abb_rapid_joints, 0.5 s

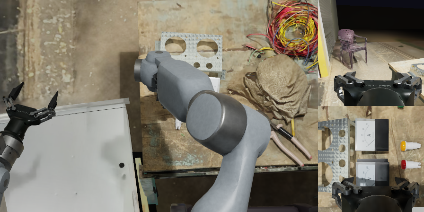R joints 29 84 -117 63 -119 29 29, 632 -153 58, 24 -12 -96, -97 -1 -24, 101. L joints 85 -77 -34 -117 -12 26 6, 539 210 210, 95 -17 -26, -18 -98 1, 102. Camera 142 -161 1227, 34 3 -94, 10 -100 0
T_ROB_R: MoveAbsJ [29.4,83.5,-117.4,62.9,-118.7,29.5,28.6], vmax, fine, tool0;
T_ROB_R: g_MoveTo 101.0;
T_ROB_L: MoveAbsJ [84.8,-77.4,-33.5,-117.1,-12.1,26.3,5.7], vmax, fine, tool0;
T_ROB_L: g_MoveTo 101.8;

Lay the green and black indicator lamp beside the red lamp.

T_ROB_R: MoveAbsJ [33.4,64.1,-115.2,70.1,-118.5,20.6,32.4], vmax, fine, tool0;
T_ROB_R: g_MoveTo 62.6;
